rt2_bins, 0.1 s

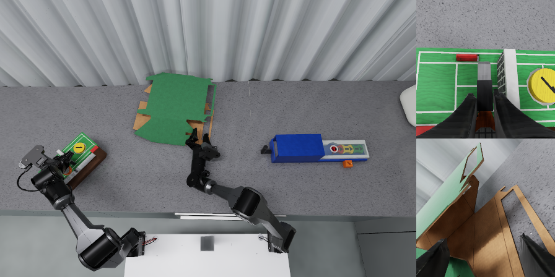R 437 15 49, 99 -5 -16, -15 -69 -70, 61. L 278 545 164, 43 41 -81, 76 -65 8, 14. Camera -1 -4 1056, 38 -1 -92, -3 -100 0

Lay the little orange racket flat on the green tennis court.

0 128 127 134 126 126 128 99 127 129 124 128 133 128 255
